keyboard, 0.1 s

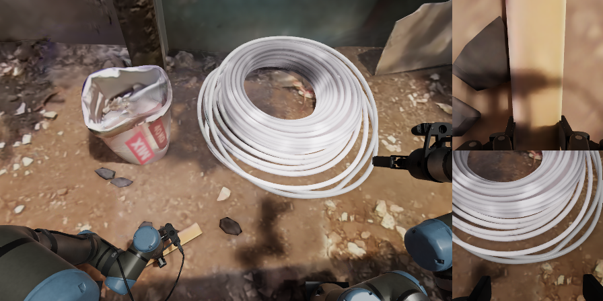R 507 647 318, 1 89 46, 100 -1 -1, 88. L -186 1147 128, -2 100 -2, 55 0 -84, 42. Camera 1223, 7 89 46, 100 -7 0

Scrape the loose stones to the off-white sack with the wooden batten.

L> a3 w3 x41
